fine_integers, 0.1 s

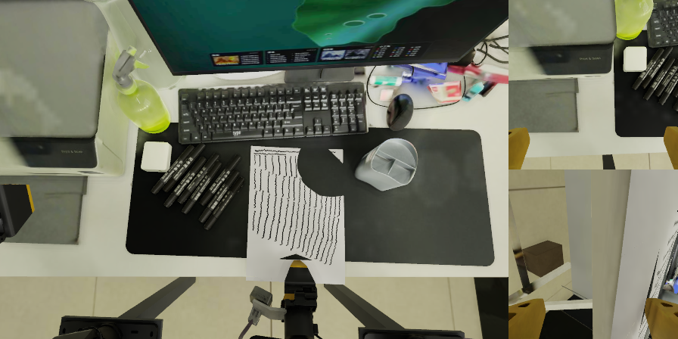R 139 -77 -20, 83 -1 -56, 56 3 83, 68. L 271 351 315, 47 1 -88, 0 -100 -1, 94. Camera 240 7 672, 19 2 -98, 3 -100 -2
13906,-7699,-1994,16017,16409,8451,6820,27090,35133,31510,-30387,81,-7645,9400

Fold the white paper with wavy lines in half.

12877,-7911,-2224,16108,16431,8423,6056,27096,35133,31519,-30385,82,-7652,9400
